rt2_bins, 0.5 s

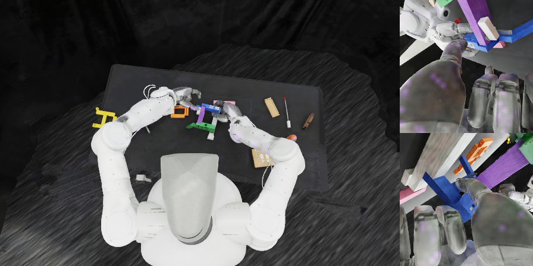R 552 -80 60, 24 75 -62, -95 31 1, 9, tips -39 -87 194, -40 -102 194, -24 -78 98, -3 -82 92, 18 -87 80. L 556 3 134, -20 -60 -77, 98 -7 -20, 56, tips -51 61 200, -51 129 200, -25 75 101, -5 78 96, 15 80 86. Camera 42 -27 1288, 30 1 -96, 2 -100 -1

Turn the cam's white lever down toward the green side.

0 128 128 128 128 128 128 255 128 128 128 128 128 128 128 128 128 128 128 128 128 128 128 134 126 129 143 120 119 98 128 128 128 128 128 128 128 128 128 128 128 128 128 128 128
